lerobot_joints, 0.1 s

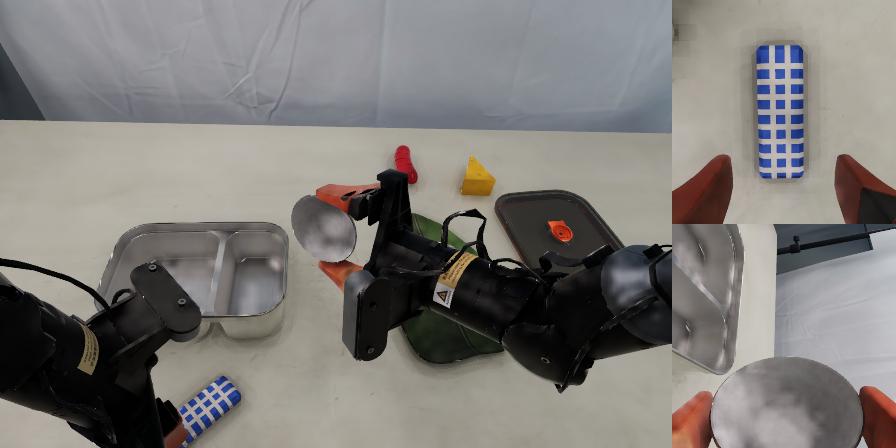R joints 35 104 -30 -19 -59 -69, 318 -6 152, 63 75 -20, 28 2 96, 78. L joints -41 74 -29 -4 37 10, 163 151 71, 16 -17 -97, -72 -70 0, 57. Camera -7 -6 485, 71 -1 -70, 1 -100 2
{"right_j1.pos": 34.6, "right_j2.pos": 103.7, "right_j3.pos": -30.3, "right_j4.pos": -19.0, "right_j5.pos": -58.9, "right_j6.pos": -69.4, "right_grip.pos": 78, "left_j1.pos": -41.3, "left_j2.pos": 73.8, "left_j3.pos": -28.9, "left_j4.pos": -4.5, "left_j5.pos": 36.9, "left_j6.pos": 9.6, "left_grip.pos": 57}

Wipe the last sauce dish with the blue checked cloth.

{"right_j1.pos": 34.5, "right_j2.pos": 103.7, "right_j3.pos": -30.4, "right_j4.pos": -18.9, "right_j5.pos": -58.7, "right_j6.pos": -69.4, "right_grip.pos": 66, "left_j1.pos": -40.9, "left_j2.pos": 74.6, "left_j3.pos": -28.6, "left_j4.pos": -4.9, "left_j5.pos": 35.9, "left_j6.pos": 10.3, "left_grip.pos": 56}
